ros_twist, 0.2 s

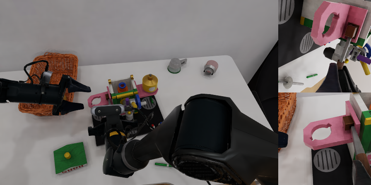R 346 49 134, 86 12 -49, 10 -99 -7, 12. L 398 134 172, 14 -85 -50, 29 -45 84, 66. Camera 8 -5 695, 60 -7 -80, -11 -99 0

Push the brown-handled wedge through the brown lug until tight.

right_twist: {linear: {x: 0.009, y: 0.001, z: 0.000}, angular: {x: 0.00, y: 0.00, z: 0.00}}
right_gripper: {position: 0.000}
left_twist: {linear: {x: 0.000, y: 0.000, z: 0.000}, angular: {x: 0.00, y: 0.00, z: 0.00}}
left_gripper: {position: 0.065}
